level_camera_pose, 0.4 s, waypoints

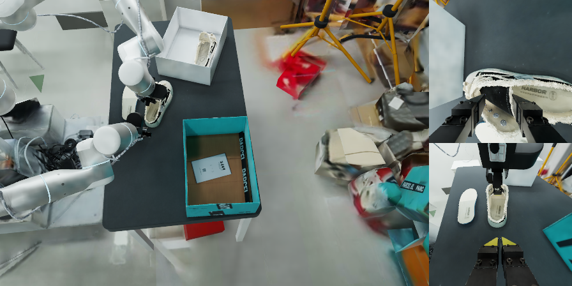R -318 1280 725, 12 81 57, 98 0 -20, 2. L -284 1304 930, 8 93 36, -20 37 -91, 45. Camera 1392, 0 89 46, 100 0 0
R421820431512581557598500480002 L429826482508593536480537409045

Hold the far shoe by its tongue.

L431821490504597525483525405030
